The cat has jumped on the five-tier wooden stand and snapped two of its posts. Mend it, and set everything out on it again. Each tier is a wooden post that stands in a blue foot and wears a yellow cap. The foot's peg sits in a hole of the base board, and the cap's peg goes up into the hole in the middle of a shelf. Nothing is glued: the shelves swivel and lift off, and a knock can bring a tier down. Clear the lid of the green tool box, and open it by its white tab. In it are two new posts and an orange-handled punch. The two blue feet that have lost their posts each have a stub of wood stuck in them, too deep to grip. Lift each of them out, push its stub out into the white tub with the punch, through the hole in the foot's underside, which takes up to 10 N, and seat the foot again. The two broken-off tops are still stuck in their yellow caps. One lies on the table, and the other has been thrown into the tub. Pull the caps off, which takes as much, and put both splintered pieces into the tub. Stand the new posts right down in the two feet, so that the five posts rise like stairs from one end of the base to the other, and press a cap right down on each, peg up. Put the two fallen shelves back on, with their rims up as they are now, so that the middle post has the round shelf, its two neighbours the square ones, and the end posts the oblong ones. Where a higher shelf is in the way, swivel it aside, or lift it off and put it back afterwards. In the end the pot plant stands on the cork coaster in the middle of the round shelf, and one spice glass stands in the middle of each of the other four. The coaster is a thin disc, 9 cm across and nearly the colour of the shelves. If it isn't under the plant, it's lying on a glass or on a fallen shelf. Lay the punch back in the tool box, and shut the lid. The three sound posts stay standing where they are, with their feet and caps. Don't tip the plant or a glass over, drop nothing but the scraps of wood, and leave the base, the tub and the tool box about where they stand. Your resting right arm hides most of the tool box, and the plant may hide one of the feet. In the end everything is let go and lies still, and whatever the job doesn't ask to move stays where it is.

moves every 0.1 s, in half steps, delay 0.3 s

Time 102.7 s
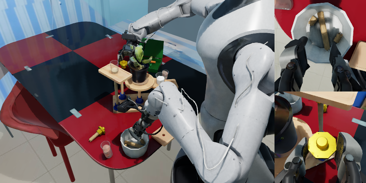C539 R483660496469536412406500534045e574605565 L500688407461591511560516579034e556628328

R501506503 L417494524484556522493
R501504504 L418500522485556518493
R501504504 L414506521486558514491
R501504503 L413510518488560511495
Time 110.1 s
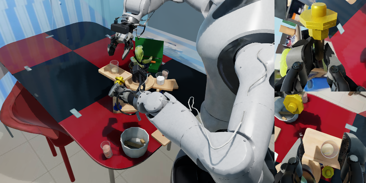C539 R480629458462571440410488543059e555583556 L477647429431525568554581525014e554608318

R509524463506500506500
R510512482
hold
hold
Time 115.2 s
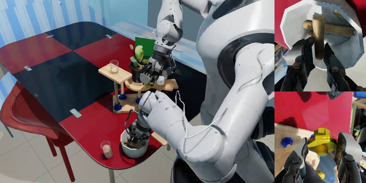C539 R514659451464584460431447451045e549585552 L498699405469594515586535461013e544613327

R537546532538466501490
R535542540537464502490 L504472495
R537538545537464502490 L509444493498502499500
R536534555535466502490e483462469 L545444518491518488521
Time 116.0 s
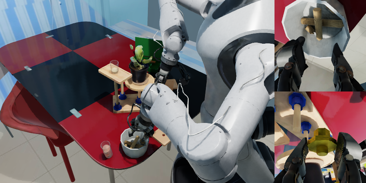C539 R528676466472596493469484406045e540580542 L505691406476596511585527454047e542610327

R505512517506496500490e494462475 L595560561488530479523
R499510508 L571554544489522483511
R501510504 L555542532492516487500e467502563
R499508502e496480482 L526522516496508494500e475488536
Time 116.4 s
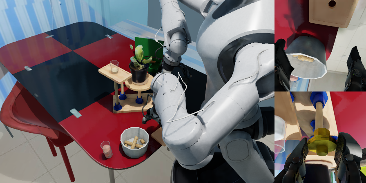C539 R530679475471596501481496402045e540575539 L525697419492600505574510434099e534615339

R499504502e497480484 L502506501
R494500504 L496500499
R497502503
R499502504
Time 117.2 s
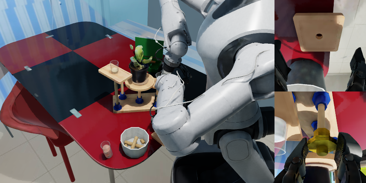C539 R530680475471596503483497402045e538571535 L534704425500600501568501427105e529617350

R493500502 L498524499
R490500503 L498546499
R488500504e502468482 L505550498
R488500504e501458473 L507542498e497506514
R490502505 L506530500e493500513
R495506502 L501522498
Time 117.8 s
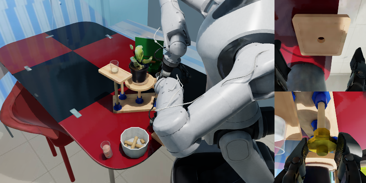C539 R529681475471596502483497402045e538570535 L533709425498600501568502427105e529619350

R500510500e495482477 L502512501
R502510501e495480473 L504506499
R501510504499498496490 L504500501501500498464
R502516505496500488490 L504500501501500498464
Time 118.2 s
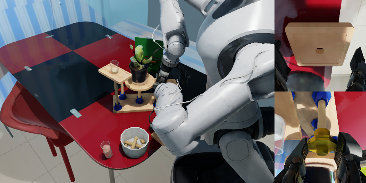C539 R528681476471596502482497402045e538566531 L533715424499600501568501427105e529620352

R504514508498502489490 L502500501501500498475e494492506
R506510508500504494490e499494491 L502500501500500500483e494492506
R508508507e496492486 L502500501500500500483
R508508507 L502500501500500500483
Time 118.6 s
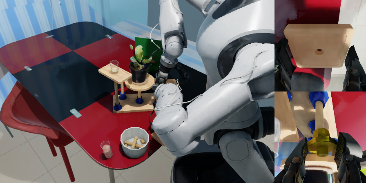C539 R527682475473596499484495401046e538564529 L534715424499600501568501427088e529620352

R508508507
R508508507
R508508507
R508508507
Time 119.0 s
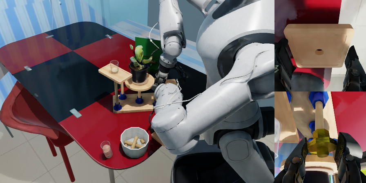C539 R527683475474597499483495402046e538563529 L533715424499600501568501427088e529619352

R508508507
R508506507
R509506505
R509508505
R509508505
R509504505497500501490 L502480501
R511500506493500508490 L500460500
R511498506491500507490 L493448502
R511496506492500504490 L490448503
R507496505 L493468502
R506498502 L491486501
L494496500
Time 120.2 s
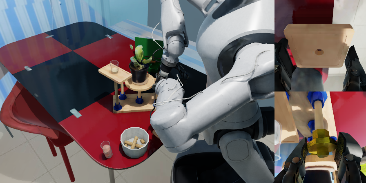C539 R527683476469595495484490402046e539563531 L535708424500600501568500427088e528616352

R504500499 L494496500
R504500499 L494498500
L494498500
L496498501
hold
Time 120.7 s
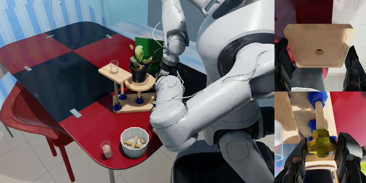C539 R528682476469595494484488402046e540563532 L534705424500600501568501427088e527615351

hold
hold
hold
R500502500
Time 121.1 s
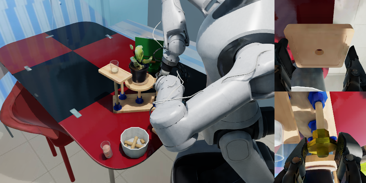C539 R528682476469595494484488402046e540563532 L534705424499600501568501427088e527614351

R500504500
R500506500
R498508499
R500510500
R502514501
R503514503
R507512505
R505506504
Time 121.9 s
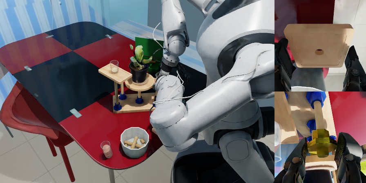C539 R527683475468594493485487402046e540564532 L534705424499600501568501427088e527614351

hold
hold
R498502499
R496504501
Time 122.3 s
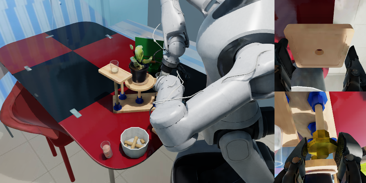C539 R528684476469595493484488402046e539565532 L534705424499600501568501427088e527614351

R496508499
R498510499
R498514499
R498516499
R499518502
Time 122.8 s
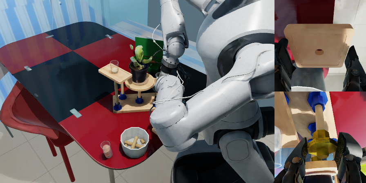C539 R528685476469595494484488402046e539566531 L534705424499600501568501427088e527614351

R499522502
R499516502
R499506502
hold
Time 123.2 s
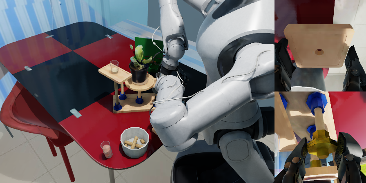C539 R528688475469595493484488402046e537568531 L534705424499600501568501427088e527614351

hold
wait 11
R499502502502502501514 L490486505508498501490
R499500502502502501508 L480474508515494501490
R500500500500500500506 L468454512524490504490
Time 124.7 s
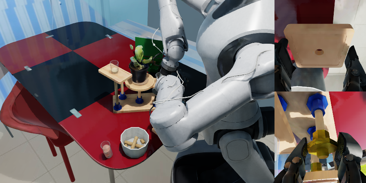C539 R528689475469595494484488402046e537569530 L534705424499600501568501427088e527614350

L462444518532490507490
R504484499 L451434519536486506490
R513470498 L447430518539484505490
R517450495501498496500 L443428516540484508490
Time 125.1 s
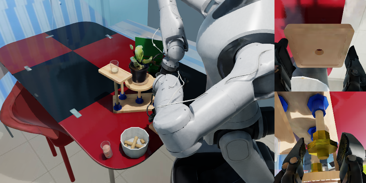C539 R528689476469595494484489402054e537568530 L529699427497599514571512431088e530611344

R513438494503498492500 L446428515540484508490
R498434476502494488500 L446428515540484506490
R491436459502490484500 L444430514540486506490
R474440446496490492500 L444430514540486506490
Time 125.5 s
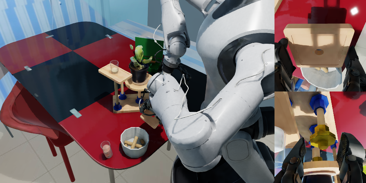C539 R530683476472596495483490402053e539564531 L518685430490591540577532445088e537606331

R465446441492490499500e514454467 L445432512540484506490
R454438433485486505488e520454473 L444434510539484505490
R434426428481480512488 L446436509539486505490
R419412429473476516485 L452442509534488506490e524510485
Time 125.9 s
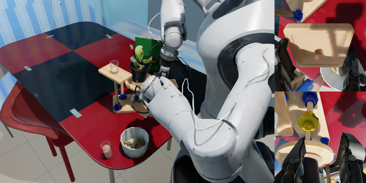C539 R530671468482598493488491401053e544555530 L507670434482575563580549465088e545603322

R411404433466474518491 L459452507530490504490e518514491
R403402445460472518494 L470462507525492502490
R403406456459472515500 L476474502516494502490
R418426473467480510500 L487486502508498501490
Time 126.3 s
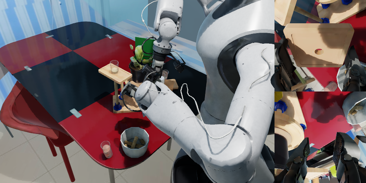C539 R517657453478594475506475403038e548550530 L497657436473556578580559486088e550603319

R438446485474486508500 L496496501
R468476493486492504500
R487494502
hold
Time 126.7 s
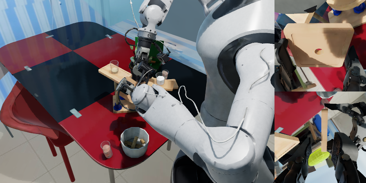C539 R501640444477582447527453416034e552551537 L493652437469547583579561494088e551604318

hold
hold
hold
R496520488
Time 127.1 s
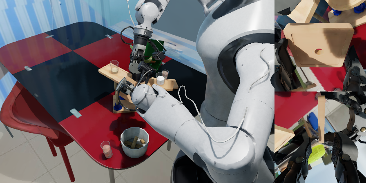C539 R498638444478579444529450418034e551553538 L493652437470547583579561494088e551604318

R491538478499502502500
R493540476
R497534478
R494524481
R497518484
R499508491
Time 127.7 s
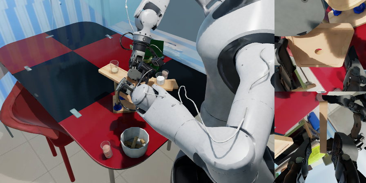C539 R496644441476579444528450418034e548555535 L493652437470547583579561494088e551604318

R500502494
R499498496500500500466
R499498497500500500466
R499498497500500500478
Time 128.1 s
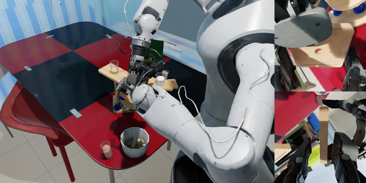C539 R496647439477579444528450418034e545556533 L493652437470547583579561494088e551604318

R499498497500500500489
R498498499500500500489
R500498500500500500489
R500500500
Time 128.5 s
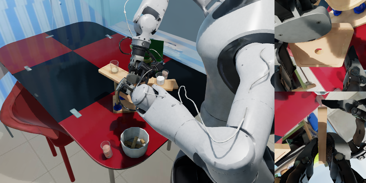C539 R496647438477579444528450418012e545556533 L493652437469547583579561495087e551604318

R501498498 L500500500500500500517
L500500500500500500517
L500500500500500500514
hold
L506490483
L513480464
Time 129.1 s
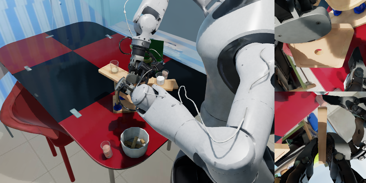C539 R496647438477579444528450418012e545556533 L493652437469547583579561495101e552604318

L513476456
L512476460
R487482519494504498490 L506486477
R474462538488506498490 L500494489
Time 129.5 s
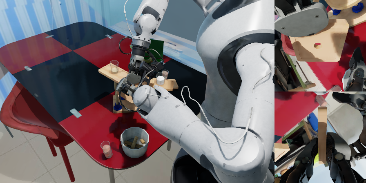C539 R496647438477579444528450418012e545556533 L495650433470547583579561495102e555602315

R453432566480514497490 L501498498
R448416583474518495490
R444408595470520496490
R447412602467520497490e566546583
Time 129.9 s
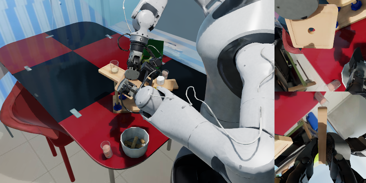C539 R494642442477577440526445420012e549557538 L496647429470547583579561495102e559599313

R448424611463520496490e562560577
R446434617461520495490
R444464624460518492490
R444488629460516492490
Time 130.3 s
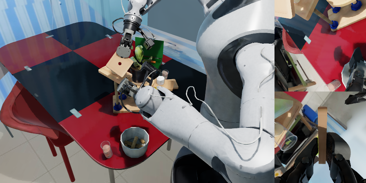C539 R484625460473564428515429431012e560562552 L496647429470547583579561495102e559599313

R456530633460514492490
R468556629462510493490e507578524
R494590614465508492490e502582518
R509602601464506494490
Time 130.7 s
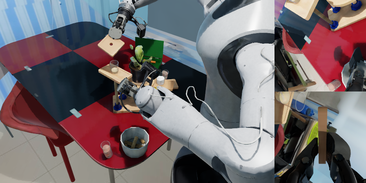C539 R474617483468543416507412453012e567573561 L496647429470547583579561495102e559599313

R534620578468504493490
R544628562473504493490
R554628527473502493490
R551628505475502493490
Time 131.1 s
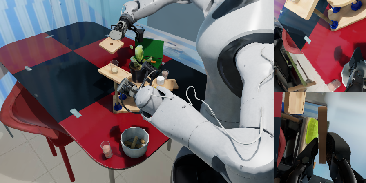C539 R474632503466520408504403477012e567587564 L496647429469547583579561495102e559599313

R540602482479500493490e488570487
R528578476486500493490e494562487
R514536484492500497490
R506516494
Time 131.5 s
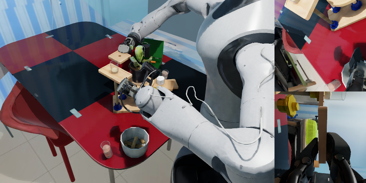C539 R483653508465503406501400496012e565599563 L496647429469547583579561495102e559599313

hold
hold
hold
hold
